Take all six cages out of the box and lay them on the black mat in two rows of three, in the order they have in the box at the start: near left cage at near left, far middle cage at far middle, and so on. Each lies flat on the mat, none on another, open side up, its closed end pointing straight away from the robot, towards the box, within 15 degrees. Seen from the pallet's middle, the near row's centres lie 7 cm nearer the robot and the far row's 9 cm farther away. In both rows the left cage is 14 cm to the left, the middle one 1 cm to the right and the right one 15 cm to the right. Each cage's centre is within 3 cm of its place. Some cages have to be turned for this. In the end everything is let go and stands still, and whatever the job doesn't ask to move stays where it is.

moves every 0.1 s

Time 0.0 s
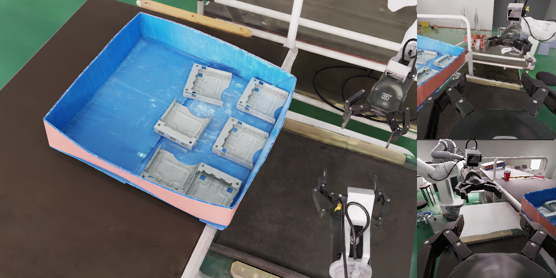C551 R587709414445511417417502555099e691703487 L578710396519511598598495481098e602704274

R491502505507500505460 L492501503498501508460
R482504511514500509460 L484502506496502516460
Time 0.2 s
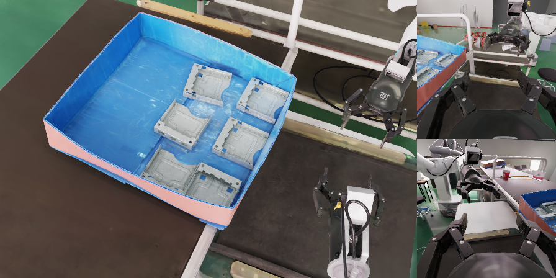C551 R585709416445514418417494555079e689702487 L576712396519515597598502480078e600703275

R472505517522500513460 L474498510494503523460
R467507520527499516460 L469497513493504528478
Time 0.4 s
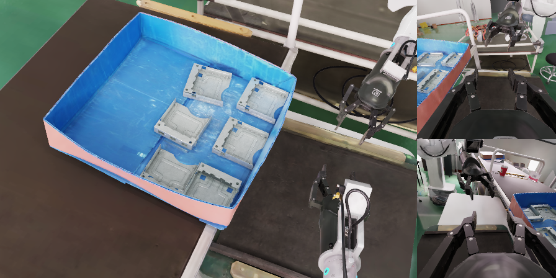C551 R578710420443522421418475552050e684700489 L570713398518523595596518477053e595700278

R462507524531497518472 L463494515492506533491
R459509527533496518485e467471507 L461493516490508535500e464459525
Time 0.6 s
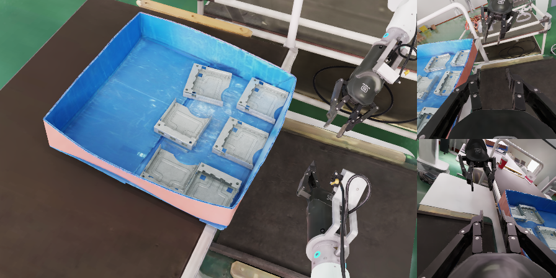C551 R570712425441533426422453541031e677695490 L563715400516535592588537471048e588694283

R457507528534496517500e468467505 L460490518489509536500e466453527
R457507529534496516500 L457488517489509536500
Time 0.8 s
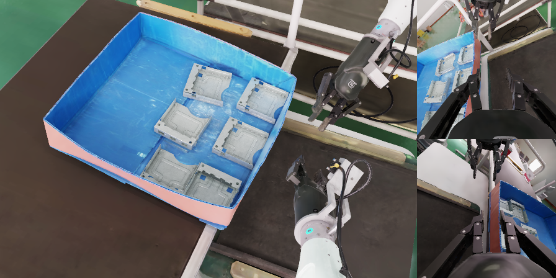C551 R561713432438543434428435524029e671688490 L554715403511547588574555461048e582685289

R457506528535494515500 L459488517488510534500
R457507529536493514500 L463491517486511533500
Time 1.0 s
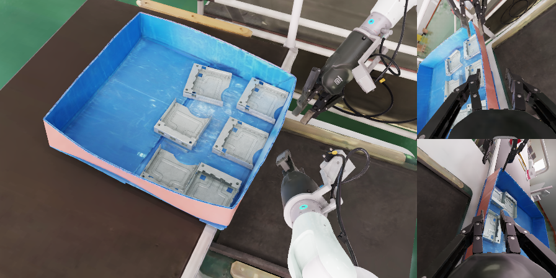C551 R552714438436552443436423502029e663683490 L545715405504557582556566450048e577677295

R458507529536492513500 L465491517485513532500e484451534
R458508529535492511500e471471492 L467492517484513530500e489451534
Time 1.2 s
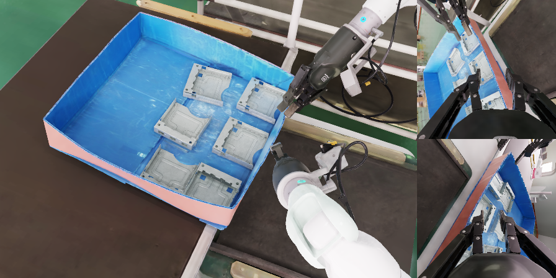C551 R544716444434560454444420477029e657678488 L538716407498567574535570437048e574668302

R457507529536491510500e471470489 L463492515484512530500
R457506530536491509500 L466494515483514529500
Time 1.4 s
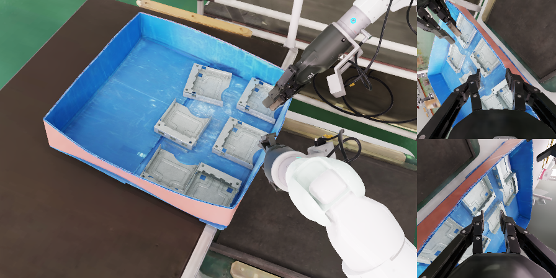C551 R535717451432565467452426452029e651672486 L530715409489575566514566427048e573660310

R458506529536490507500 L470503513481515527500
R459505529536489506500 L473508513480515526500
